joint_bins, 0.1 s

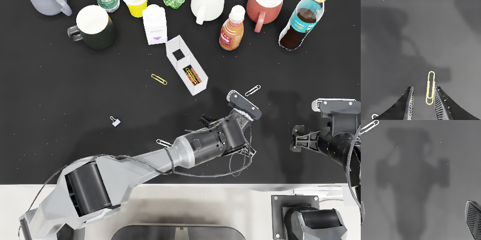R joints 1 52 -42 -3 62 4, 197 -312 151, 41 -2 -91, -3 -100 1, 98. L joints -70 122 -102 11 63 -33, 213 -125 65, 19 -14 -97, -63 -78 -1, 20. Camera 54 -5 893, 24 -1 -97, -3 -100 0

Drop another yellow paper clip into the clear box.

128 128 128 128 128 128 254 128 129 128 127 127 130 51
